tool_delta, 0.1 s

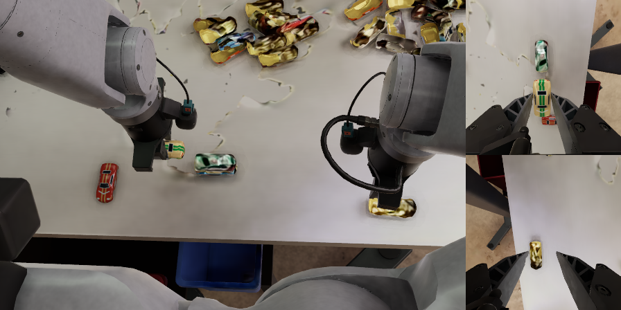R 83 782 284, -14 99 3, 21 0 98, 45. L -242 779 353, -1 100 1, -9 1 -100, 29. Camera 864, -15 91 39, 99 16 0

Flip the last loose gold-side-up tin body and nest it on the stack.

R470486519500483495501 L502502504499501499494
